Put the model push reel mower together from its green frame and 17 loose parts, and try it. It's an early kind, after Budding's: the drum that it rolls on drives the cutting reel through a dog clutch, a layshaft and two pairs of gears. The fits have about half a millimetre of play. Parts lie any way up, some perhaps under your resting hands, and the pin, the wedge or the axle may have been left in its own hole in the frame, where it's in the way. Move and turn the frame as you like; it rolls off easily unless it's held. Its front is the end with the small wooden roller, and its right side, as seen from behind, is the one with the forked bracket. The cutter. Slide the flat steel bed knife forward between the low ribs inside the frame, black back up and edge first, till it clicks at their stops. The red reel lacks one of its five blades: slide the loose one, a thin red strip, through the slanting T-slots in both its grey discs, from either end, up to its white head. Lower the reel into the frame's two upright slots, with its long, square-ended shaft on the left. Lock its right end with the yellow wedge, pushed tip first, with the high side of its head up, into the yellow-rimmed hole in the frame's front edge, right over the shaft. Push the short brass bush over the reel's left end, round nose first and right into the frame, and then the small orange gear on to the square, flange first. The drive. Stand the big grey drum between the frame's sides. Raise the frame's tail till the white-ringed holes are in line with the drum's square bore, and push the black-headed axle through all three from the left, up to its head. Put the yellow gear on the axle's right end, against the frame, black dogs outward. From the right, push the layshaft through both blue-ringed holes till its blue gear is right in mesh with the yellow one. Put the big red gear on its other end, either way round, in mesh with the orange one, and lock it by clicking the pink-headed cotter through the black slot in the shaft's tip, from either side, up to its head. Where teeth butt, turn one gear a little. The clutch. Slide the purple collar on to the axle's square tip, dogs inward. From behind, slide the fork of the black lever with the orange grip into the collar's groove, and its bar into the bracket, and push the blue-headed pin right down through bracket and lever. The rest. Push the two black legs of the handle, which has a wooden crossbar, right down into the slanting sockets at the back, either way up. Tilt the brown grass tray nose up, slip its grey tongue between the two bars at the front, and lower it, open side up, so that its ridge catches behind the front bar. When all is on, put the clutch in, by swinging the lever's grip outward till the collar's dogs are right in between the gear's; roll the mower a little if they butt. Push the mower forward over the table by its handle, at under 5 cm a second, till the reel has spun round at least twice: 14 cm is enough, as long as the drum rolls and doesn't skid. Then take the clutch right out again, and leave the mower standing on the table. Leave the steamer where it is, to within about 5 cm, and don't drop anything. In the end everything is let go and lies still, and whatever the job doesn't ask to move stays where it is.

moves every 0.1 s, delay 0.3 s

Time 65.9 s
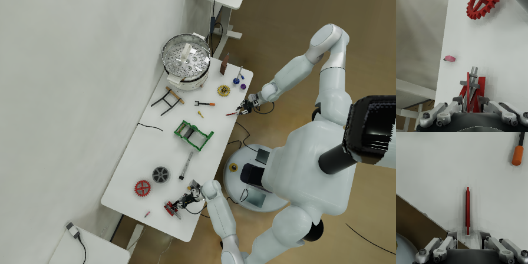C577 R563833361452587490478500598031e644693398 L460827211424554464521574564023e544748163

hold
hold
R500500500500501500470 L500500500500500500477
R500500500500501500470 L500500500500500500477
R500500499500500500481 L500500500500500500488
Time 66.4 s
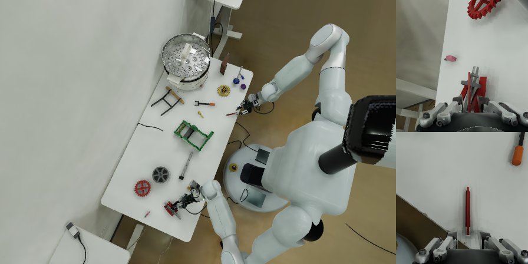C577 R563833362452587490479500598025e644693398 L460827210424554463521574564018e544748163

R499500499500500500495
R499500500500500500495
R500500500500500500495
hold
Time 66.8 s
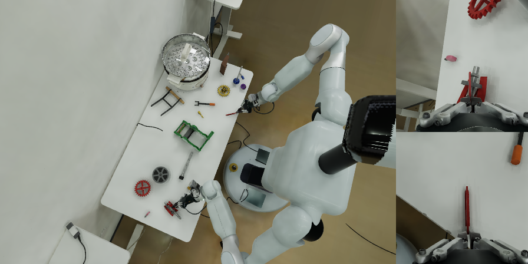C577 R563833361452587490479500598006e644693398 L460827210424554463521574564002e544747162

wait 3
R496487498499498499495 L502489505500503498499
R492474495497496498495 L504478511500506497499
R478468494496495498495 L505478520500509496499
R471471492495493497495 L507485526501511494499e487480494
R469474491495492498495 L508489525501511494499e481474495
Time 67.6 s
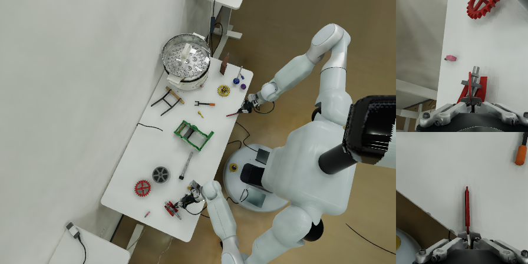C577 R562828359456589485474504597006e646692398 L461822212424556467527574562002e542743161

R470477492495491498495 L506488523500511495499
R471478490495491497495 L508491524500511495499
R469478491495491496495 L508491524500511495499
R479485495497494498495 L505493516500508497499e483477502
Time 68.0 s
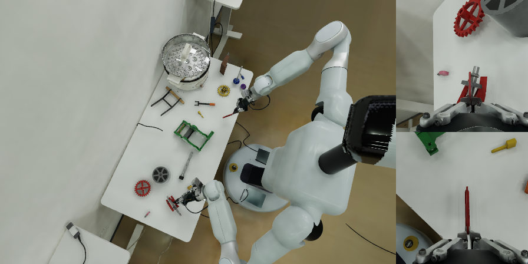C577 R553819354462589473465513593006e643689398 L463818220425562477540570559002e537736158

R478486496498494498495 L504492516500508498499
R478483489495492496495 L507494520500510496499
R468478489494490497495 L508492524501512496499e484474504
R479486495497494498495 L504493515500508498499
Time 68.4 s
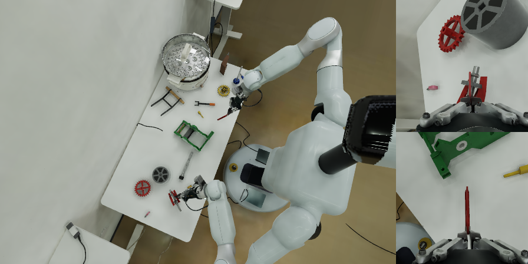C577 R544811349472588461456524586006e630685398 L466816229427567488553567552002e531726159

R479487496498494499495 L504492515500507498499
R477483489494492497495 L508493521500510496499
R469480489494491497495 L508491524500512496499
R479488494497494498495e468489491 L504493514500508499499
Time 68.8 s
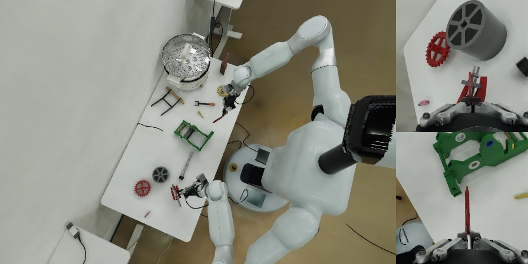C577 R535804345480585452447532579006e617681397 L469814236429571498563564545002e526718159

R480489493496495498495e468490490 L505493515501508499499
R478485489494492497495 L509495520501510497499e492482504
R471482488494491498495 L508492523501512497499e490478506
R481490493497495499495 L505494516500508499499
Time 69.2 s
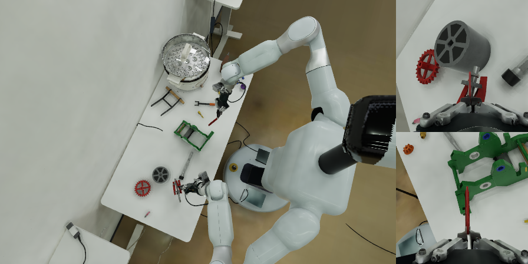C577 R527797340488581443441541570006e604678394 L471812243433574508570561537002e523711161

R481491492497495499495 L506493519500509499499
R477487486494493497495 L512492529501514497499
R477489488496495499495 L508491523501511498499e491479507
R481497488 L508492522501512498499e490475509
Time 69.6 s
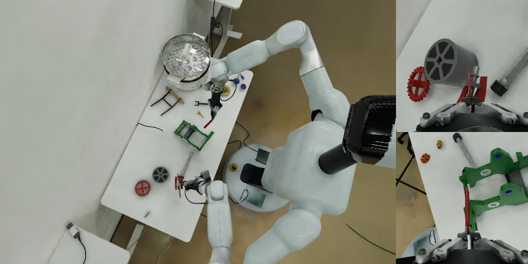C577 R519791336497577436436548561006e593678389 L474809251437576518577558526002e521705162

R484499485 L512491530502517498499
R489499488 L507492520502511499499
R495499495e491496493 L508493521501510499499
Re494495495 L512491530502515499499e490477514
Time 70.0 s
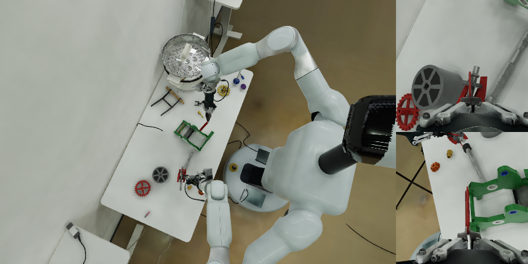C577 R512789331499575434435549558006e586679386 L477806261443577530582555513002e519699164

R499501502 L507492522502511500499e490477515
R499500502 L506493519501511500499
L511492528503516500499
L506492520502510501499
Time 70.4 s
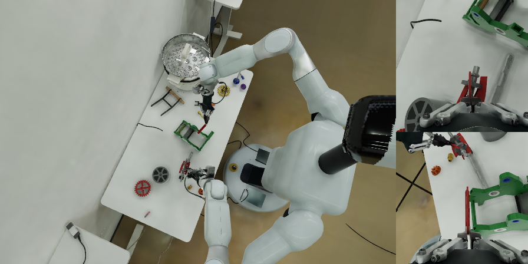C577 R511789329499575434435550557006e584678384 L480803270450576541584554502002e517693167

L506494518502510500499
Re495496496 L511492529503515500499e494488512
Re495495495 L505494519502510501499e494490511
L506494520502510501499
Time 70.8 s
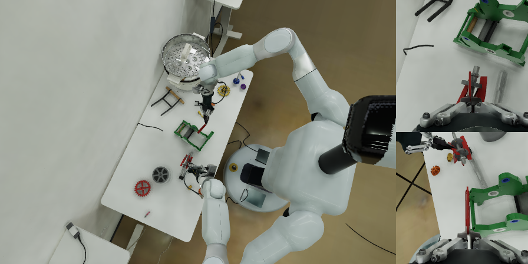C577 R511789329499575434435549558006e583677384 L485801279459575552584553489002e515688170

L511493527504515501499
L506493521503511502499
L504496515502508502499
L508494521503511501499
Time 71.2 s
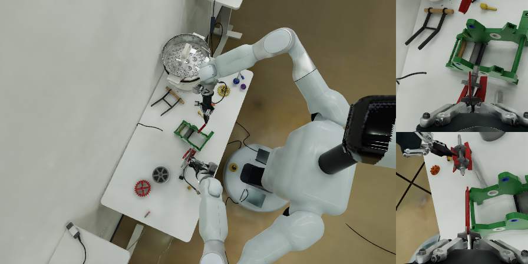C577 R511789329499575434435549558006e583676383 L488797291470571564579556475002e513685174

L508494521504511501499
L502496512502505501499e499505501
L503498509501504501499e499506500
Re496497496 L505497511502505501499
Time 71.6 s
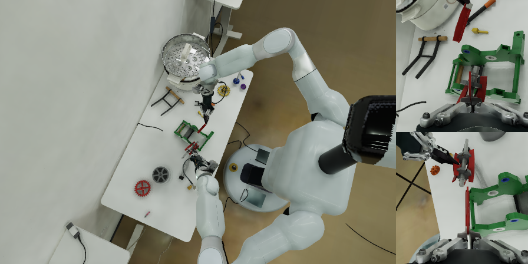C577 R511789329499575434435549558006e582676383 L491795298478568570575558467002e512684177

Re496497496 L504498511502505501499
L504498510502505501499
L504499508501504500499
L504499507501504500499
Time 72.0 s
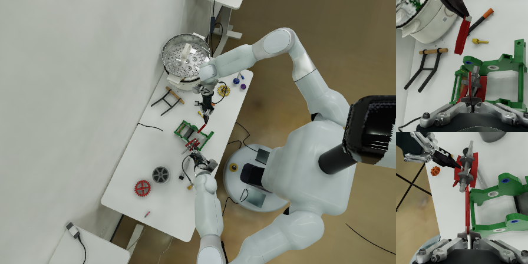C577 R511789329499575434435549558006e582676383 L492793302481565573571560464002e511685178

L504498508502504501499
L503499507501503501499
L503500506
L502500504
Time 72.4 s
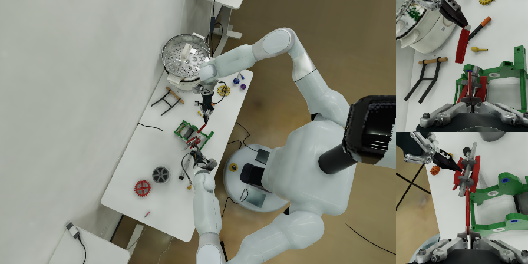C577 R511789329499575434435549558006e582675382 L493793304484564575569561462002e511685179

L502500502
L502500501
L502501501
L502501501
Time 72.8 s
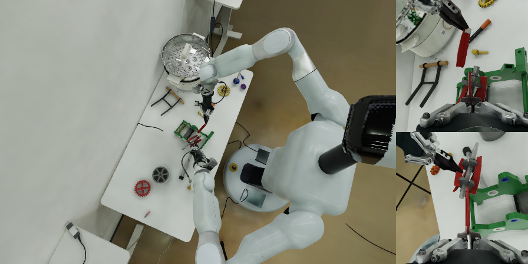C577 R511789329499575434435549558006e582675382 L493793305485564576569562462002e510685180

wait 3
R499503498
R499505496500499499495
R500504497
R499504496
R499505496501500500495
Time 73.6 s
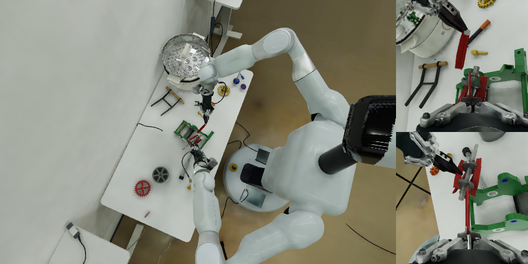C577 R510790329499575434435549557006e581675382 L494793305485564576569562461002e510685180

R499504496
R501501496
R501501498
R501501498
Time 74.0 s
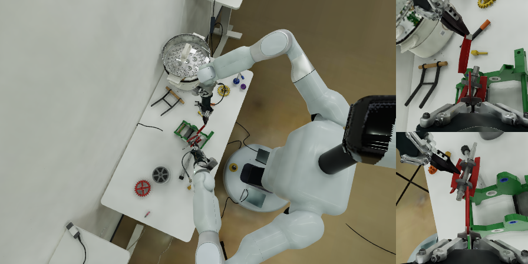C577 R510791328499576435434549558006e580676381 L494793305485564576569562461002e510685180

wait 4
R498500497
R496499494
R496499495
R497499498
R498500500
